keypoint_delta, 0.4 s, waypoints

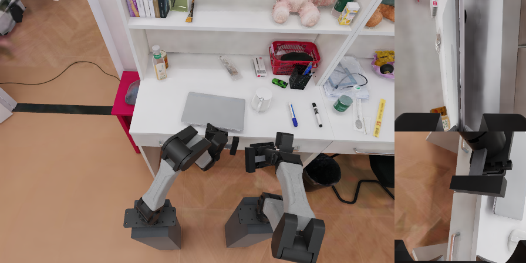R 274 875 419, -35 78 52, -6 -57 82, 46. L 53 924 579, 16 31 94, -8 95 -30, 9. Camera 959, 0 86 51, 100 0 0

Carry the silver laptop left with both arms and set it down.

R496518497485495505477481505 L489495469500489504498507498
